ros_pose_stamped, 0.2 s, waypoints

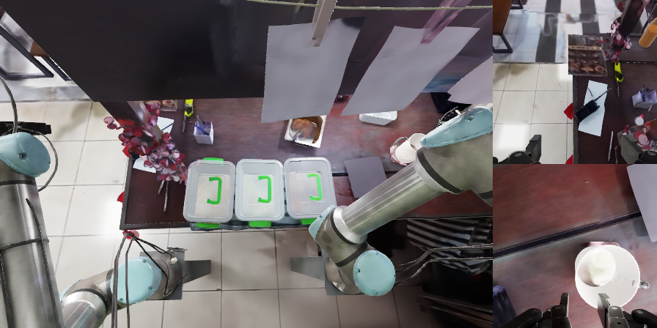R 486 -763 174, 3 3 -100, 28 96 4, 36. L 365 557 523, 46 -1 -89, 0 -100 1, 88. Camera 47 20 1094, 35 0 -94, -2 -100 0
right_pose: {position: {x: 0.4862, y: -0.7631, z: 0.1742}, orientation: {x: 0.142, y: 0.990, z: 0.016, w: 0.012}}
right_gripper: {position: 0.0364}
left_pose: {position: {x: 0.3655, y: 0.5570, z: 0.5230}, orientation: {x: 0.972, y: 0.002, z: 0.236, w: 0.005}}
left_gripper: {position: 0.0876}

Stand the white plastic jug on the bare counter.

right_pose: {position: {x: 0.4867, y: -0.7672, z: 0.1712}, orientation: {x: 0.147, y: 0.989, z: 0.015, w: 0.007}}
right_gripper: {position: 0.0361}
